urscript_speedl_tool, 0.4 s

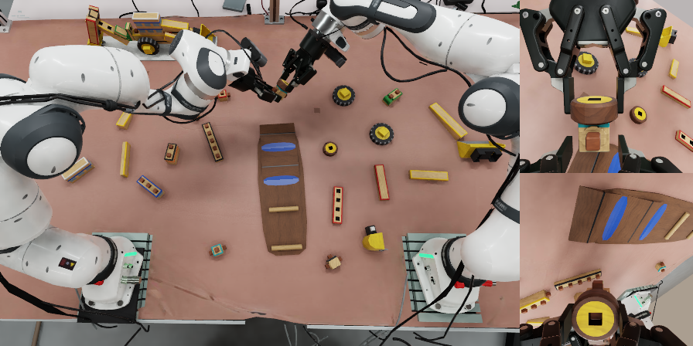R 60 850 576, -58 61 -54, 38 -38 -84, 51. L 24 868 551, 71 70 1, 38 -37 -84, 53. Camera 1057, -2 95 31, 100 3 0

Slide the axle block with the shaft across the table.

speedl(in_tool([0.000, 0.000, 0.000, 0.00, 0.00, 0.00]), a=5) # right
rq_move(224) # right
speedl(in_tool([0.000, -0.001, 0.023, 0.00, 0.00, 0.00]), a=5) # left
rq_move(103) # left
